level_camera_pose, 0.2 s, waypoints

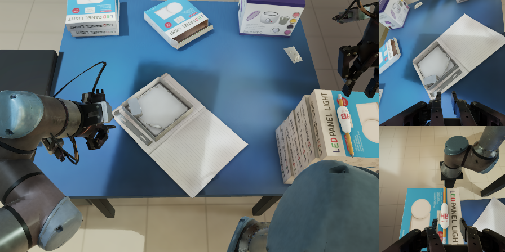R 375 506 368, -2 94 -35, -100 -1 3, 44. L -179 680 375, 27 86 44, 15 41 -90, 22. Camera 854, 4 88 48, 100 -4 0
R594626342498594465400499503044 L455670344527586544515541410022

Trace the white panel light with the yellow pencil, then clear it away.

R594627342498591460400499504044 L458674344529585544525537411022
